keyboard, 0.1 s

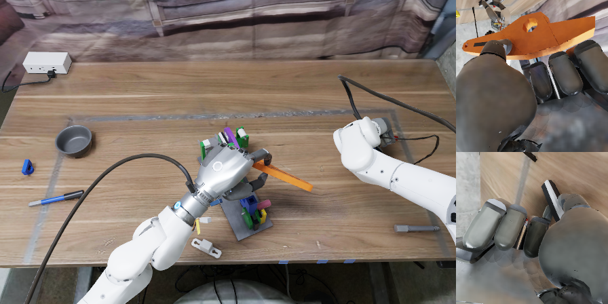R 434 864 579, 57 77 -27, -43 1 -90, 11, tips -38 -151 232, -37 -173 233, -14 -141 137, 7 -140 130, 21 -146 122. L 85 671 419, 61 64 46, 14 -66 73, 14, tips -55 158 216, -56 179 216, -25 149 131, -6 151 126, 10 156 118. Camera 877, 0 82 57, 100 0 0

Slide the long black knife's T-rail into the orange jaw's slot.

R> x11 L> a2 r2 w2 k3 e1 l2 x14
